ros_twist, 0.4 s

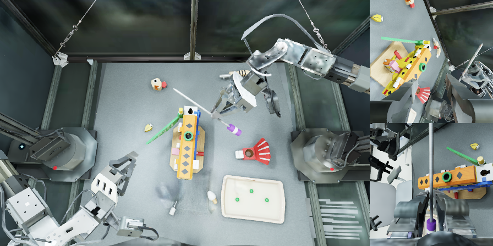R 63 -47 287, -47 58 -67, 79 -7 -61, 6. L -67 160 299, 72 -47 -51, 38 -35 85, 36. Camera -146 29 828, 32 1 -95, 1 -100 0

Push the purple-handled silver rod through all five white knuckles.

right_twist: {linear: {x: -0.035, y: 0.069, z: 0.099}, angular: {x: 0.26, y: 0.43, z: -0.05}}
right_gripper: {position: 0.000}
left_twist: {linear: {x: 0.017, y: -0.073, z: 0.009}, angular: {x: -0.20, y: -0.48, z: -0.03}}
left_gripper: {position: 0.035}
